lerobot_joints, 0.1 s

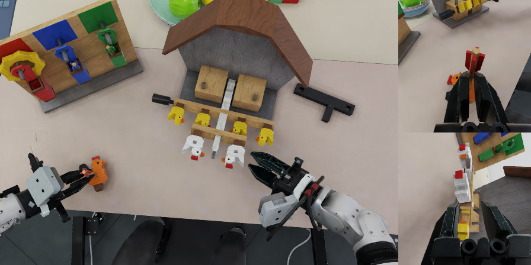R joints -27 -97 46 -5 7 -47 -2, 260 -143 134, 51 79 -34, 55 0 84, 28. L joints -58 111 -105 -19 -68 -38 -26, 219 173 87, 55 -72 -43, -80 -60 -1, 6. Camera 141 -49 820, 24 2 -97, 7 -100 0
{"right_j1.pos": -26.6, "right_j2.pos": -97.3, "right_j3.pos": 45.8, "right_j4.pos": -5.4, "right_j5.pos": 6.8, "right_j6.pos": -47.3, "right_j7.pos": -2.3, "right_grip.pos": 34, "left_j1.pos": -57.7, "left_j2.pos": 110.5, "left_j3.pos": -105.1, "left_j4.pos": -19.4, "left_j5.pos": -67.9, "left_j6.pos": -37.8, "left_j7.pos": -26.0, "left_grip.pos": 8}

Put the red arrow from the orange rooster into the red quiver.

{"right_j1.pos": -26.6, "right_j2.pos": -97.3, "right_j3.pos": 45.8, "right_j4.pos": -5.4, "right_j5.pos": 6.8, "right_j6.pos": -47.3, "right_j7.pos": -2.3, "right_grip.pos": 35, "left_j1.pos": -58.6, "left_j2.pos": 112.5, "left_j3.pos": -104.0, "left_j4.pos": -21.6, "left_j5.pos": -69.9, "left_j6.pos": -35.7, "left_j7.pos": -27.8, "left_grip.pos": 0}
